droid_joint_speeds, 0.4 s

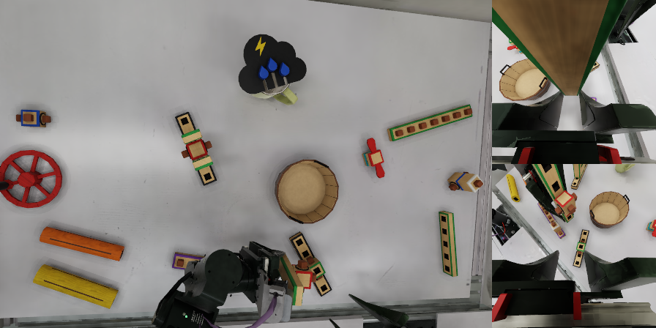R joints 59 40 32 -21 6 12, 149 -84 165, 54 68 -50, 72 -68 -14, 56. L joints -29 86 32 22 62 30, 222 31 103, -6 -96 -26, -100 6 -1, 31. Camera 449 208 702, -5 -17 -98, 4 -99 16

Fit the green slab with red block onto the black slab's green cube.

[0.77, 0.09, -0.37, 0.23, 0.94, 0.51, 0.36, 0.00, 0.00, 0.00, 0.00, 0.00, 0.00, 0.77]
